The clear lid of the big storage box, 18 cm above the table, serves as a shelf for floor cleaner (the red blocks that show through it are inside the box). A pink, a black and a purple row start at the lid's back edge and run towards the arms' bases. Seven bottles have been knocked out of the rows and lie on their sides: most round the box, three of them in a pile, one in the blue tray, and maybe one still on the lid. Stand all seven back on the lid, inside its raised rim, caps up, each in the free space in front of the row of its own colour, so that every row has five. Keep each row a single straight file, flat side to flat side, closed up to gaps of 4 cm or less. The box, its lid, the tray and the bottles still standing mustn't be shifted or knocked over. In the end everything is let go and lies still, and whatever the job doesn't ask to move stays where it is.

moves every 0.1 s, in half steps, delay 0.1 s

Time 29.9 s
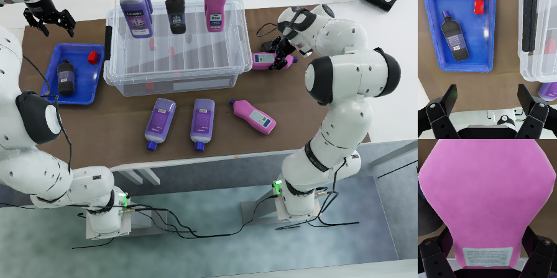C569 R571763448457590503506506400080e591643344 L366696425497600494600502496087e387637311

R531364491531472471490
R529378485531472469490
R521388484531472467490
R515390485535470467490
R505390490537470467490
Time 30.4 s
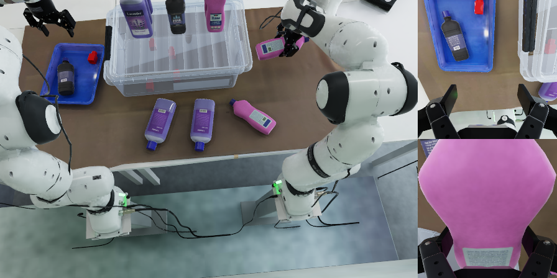C569 R576741449472595512527520406080e593637328 L366696425497600494600502496087e387637311

R497390492539468467490
R485390493539468467490
R477392492541468467490
R464394493541466465490
R457398492541466465490
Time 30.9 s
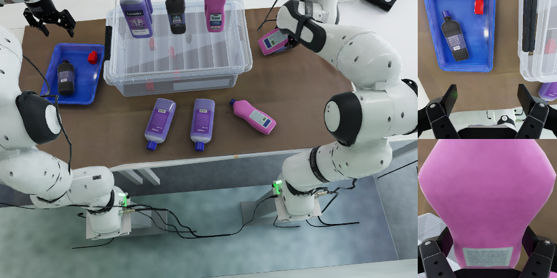C569 R574723448486595527550531419080e595635315 L366696425497600494600502496087e387637311

R447404491543466468490
R438410493543466468490
R430416492543466468490
R424422491543468470490
R418428493541468469490
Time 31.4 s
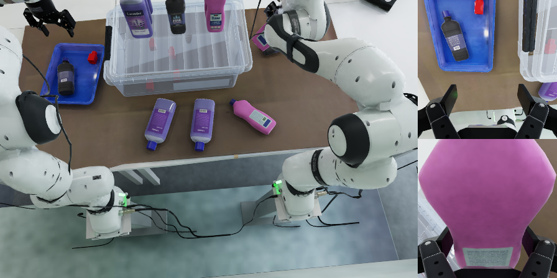C569 R563710447496590544572533439080e594635305 L366696425497600494600502496087e387637311

R416432493541470471490
R412436492541470471490
R410438492542470474490
R410442492542470474490
R412444492542470474490
